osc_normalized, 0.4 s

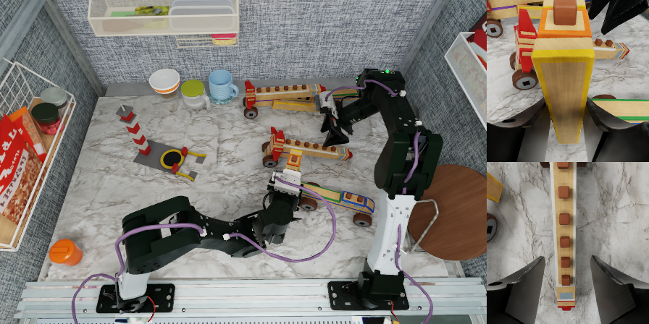R 444 -237 119, 2 71 -70, 100 -1 2, 53. L 283 -116 131, 94 -34 -5, -33 -94 5, 32. Camera -117 3 859, 54 1 -84, -1 -100 -2

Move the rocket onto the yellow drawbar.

[0.003, -0.003, -0.023, 0.003, 0.004, -0.008, -0.26, -0.004, 0.000, 0.001, 0.000, 0.000, 0.000, 1.00]
